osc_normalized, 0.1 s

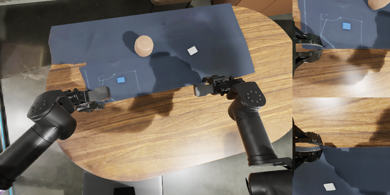R 495 -427 29, 28 -5 -96, 95 18 27, 11. L 402 99 28, 7 -36 -93, -98 -19 0, 9. Camera 298 3 849, 15 -14 -98, -3 -99 14

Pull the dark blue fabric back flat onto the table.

[-0.027, -0.007, 0.019, -0.001, 0.007, 0.002, 1.00, -0.028, -0.006, 0.018, 0.000, 0.000, 0.000, 1.00]
